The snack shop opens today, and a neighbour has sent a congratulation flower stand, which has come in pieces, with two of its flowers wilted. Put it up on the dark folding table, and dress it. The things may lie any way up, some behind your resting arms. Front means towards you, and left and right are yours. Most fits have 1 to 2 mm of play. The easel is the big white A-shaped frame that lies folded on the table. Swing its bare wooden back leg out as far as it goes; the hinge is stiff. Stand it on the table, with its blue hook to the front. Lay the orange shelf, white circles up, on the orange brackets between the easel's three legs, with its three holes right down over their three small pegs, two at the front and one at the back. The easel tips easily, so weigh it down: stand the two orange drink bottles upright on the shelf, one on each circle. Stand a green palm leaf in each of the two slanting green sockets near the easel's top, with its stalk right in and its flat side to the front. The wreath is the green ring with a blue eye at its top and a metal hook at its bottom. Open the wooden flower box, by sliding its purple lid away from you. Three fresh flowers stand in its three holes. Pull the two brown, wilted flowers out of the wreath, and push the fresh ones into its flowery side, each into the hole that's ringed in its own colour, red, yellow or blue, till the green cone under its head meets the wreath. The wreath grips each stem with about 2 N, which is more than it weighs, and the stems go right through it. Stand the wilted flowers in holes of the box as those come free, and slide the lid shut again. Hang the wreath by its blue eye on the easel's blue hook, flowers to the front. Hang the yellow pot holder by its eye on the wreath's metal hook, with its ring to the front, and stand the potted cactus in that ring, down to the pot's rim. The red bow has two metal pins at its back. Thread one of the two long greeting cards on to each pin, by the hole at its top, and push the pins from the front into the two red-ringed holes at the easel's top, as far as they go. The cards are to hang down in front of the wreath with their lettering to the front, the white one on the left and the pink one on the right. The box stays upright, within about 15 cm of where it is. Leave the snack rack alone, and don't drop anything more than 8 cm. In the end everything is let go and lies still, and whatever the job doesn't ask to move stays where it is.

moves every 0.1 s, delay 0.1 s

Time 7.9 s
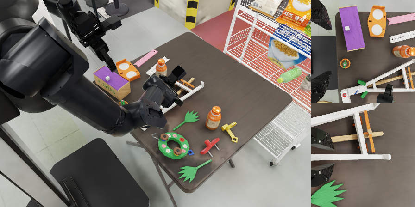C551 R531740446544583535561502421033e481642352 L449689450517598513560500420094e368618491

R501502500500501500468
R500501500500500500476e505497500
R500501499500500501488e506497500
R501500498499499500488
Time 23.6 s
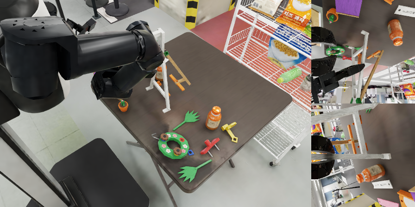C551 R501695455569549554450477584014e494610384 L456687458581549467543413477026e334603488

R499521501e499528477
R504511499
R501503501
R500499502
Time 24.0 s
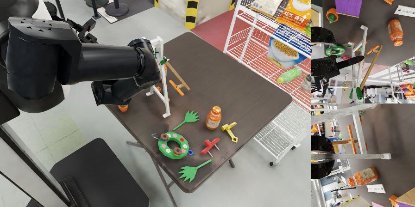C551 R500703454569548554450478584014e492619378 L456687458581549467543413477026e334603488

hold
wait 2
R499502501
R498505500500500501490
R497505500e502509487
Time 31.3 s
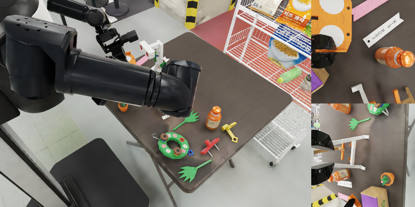C551 R486691427537581545429494570028e514603341 L466728488533594506520499402005e376621489

R496478480483484510500 L489476491500528500496e488481512
R497479480484484510500 L488476492500528499496e488481510
R501482483486487508500 L489476491501527499496
R503485486488489506500 L489476490501528500496
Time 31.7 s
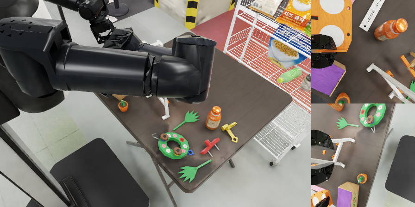C551 R482684416514595528415497553028e518584336 L461719483533594491479498402005e371613494

R503490490491492504500e500487503 L489477487500528500496
R503493494494495503500e500494504 L489478487501528499496
R501497498497498502500 L490480482501528500496
R501499501 L491482478500528500496
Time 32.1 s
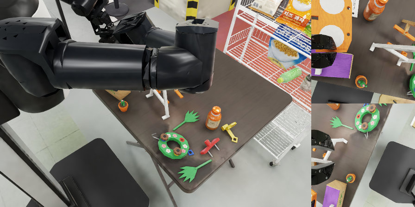C551 R482680412505598517410497544028e518578337 L456710477526594479442498419005e369604498

L493483475500528499496e499492503
L492484474501527500496e500495502
L494485468500528500496
L496486466500528499496
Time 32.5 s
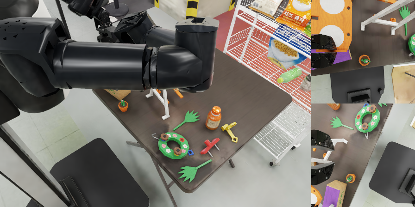C551 R482680412505598517410497544028e518578337 L452704466516594470415498448005e369601499

L496487465500528499496
L495487464500528500496
L496486463500528500496
L496486463500528500496
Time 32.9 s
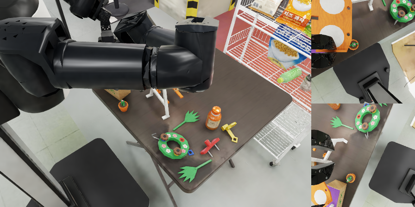C551 R482680412505598517410497544028e518578338 L450699452502594466401497486005e376599499

L496487465500528499496
L496487465500528499496e524503495
L496489470500524500496e522505495
L498490472499520500496
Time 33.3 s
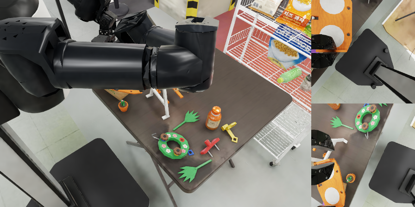C551 R482680412505598517410497544028e518578338 L447694438489594468403497525005e385599498

L499493482499514500496
L501495489500510499496
L501498496501505500496
L501498498
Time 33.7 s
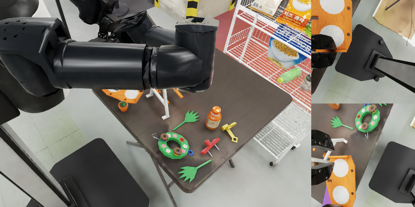C551 R482680412505598517410497544028e518578338 L447692431483594469409498542005e391599497

hold
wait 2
R501512502
R502523503
R501526500
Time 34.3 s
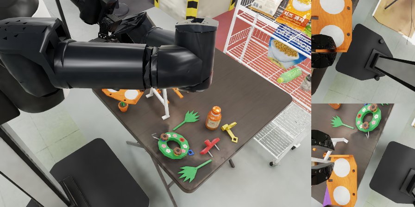C551 R483683413505598517410497544028e518579339 L447691430482594470410497544005e392599496

R501522500
R501518501
R501516501
R500510501499500500472
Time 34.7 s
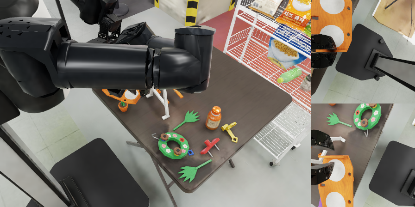C551 R483691413505598517410497544028e518583341 L447691430482594470410497544005e392599496

R500504500499500500472
R500501500500500500480
hold
hold
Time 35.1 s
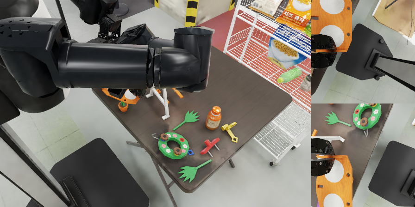C551 R483693414505599516410498544005e518584343 L447691430482594470410497544005e392599496

hold
L500500500500500499514
L500500500500500499514
L500499500500500500512
L500499501500499500506
L502489505
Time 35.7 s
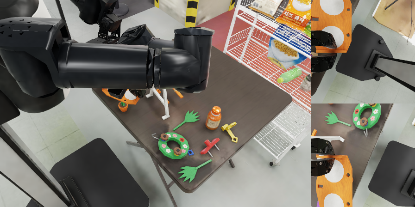C551 R483693414505599516410497544005e518584342 L447691430483594470410498544017e392599497

L503479508
R512504492501504504496 L505472510
R524508484502507509496 L505471510
R542514473503511513496 L504478508
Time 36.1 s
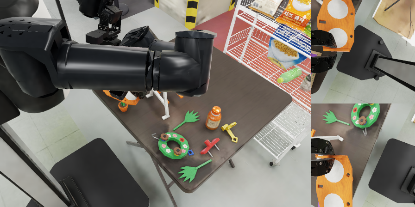C551 R485694412501598518412492546005e518584338 L448683433483594470410498543018e391595498

R550516470505513516496 L503484506
R557520466504515515496 L500493503
R558521468503515514496 L500498502
R560523473501515508496e496513489 L498500501
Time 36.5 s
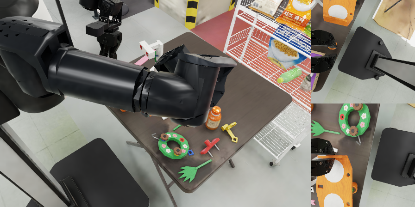C551 R503701400482595526425469559005e516585322 L450677434484594470410498543018e390593499

R564525478498515502496e498515500 L498501501
R561526490496515495496 L498501501
R563528498493514489496
R557527504491512486496
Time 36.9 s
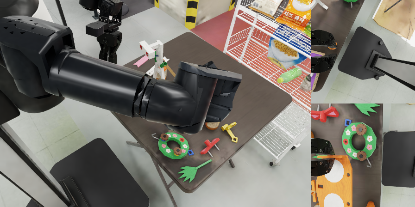C551 R528711393488596526439472574005e516590323 L450677434484594470410498543018e390592499

R556526505490511484496
R542522509492509487496
R530518512494507490496
R508511519497504495496
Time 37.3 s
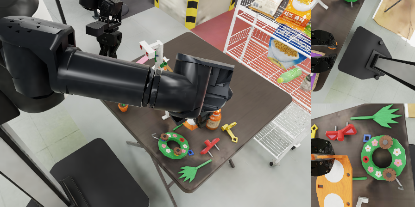C551 R548720396510598514447493585005e516595335 L450677435484594470410498543018e390592499

R491505526
R483502530
R483501531
R483500530
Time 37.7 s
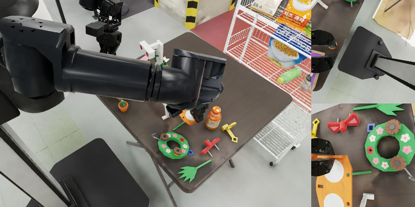C551 R545723406514598512449496586005e515599343 L449677435483594470410498543018e390593499

R483500530e495511515
R483500530e494512516
R482501531
R483500531
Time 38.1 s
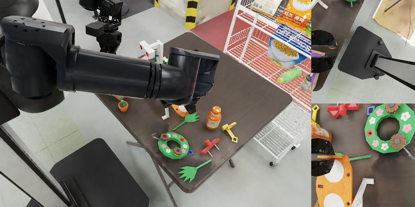C551 R538723417514598512449496586005e513602349 L449677435483594470410498543018e390593499

R483500530
R483501529
R482501528
R486501523
